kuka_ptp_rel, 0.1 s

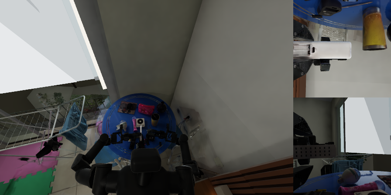R joints -15 -23 4 -79 -109 78 5, 417 -29 175, 19 98 0, 1 0 -100, 63. L joints -18 49 -32 -95 124 54 -12, 384 47 177, 20 -98 -9, -1 -9 100, 39. Camera -54 -2 1260, 65 0 -76, 2 -100 2

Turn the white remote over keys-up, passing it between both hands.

R: PTP_REL {A1 -0.22, A2 -1.89, A3 2.20, A4 -0.53, A5 -0.61, A6 -1.78, A7 1.23}
R: GRIP(62.2)
L: PTP_REL {A1 -0.07, A2 -0.84, A3 -0.01, A4 0.73, A5 -1.08, A6 0.07, A7 -1.82}
L: GRIP(0.0)
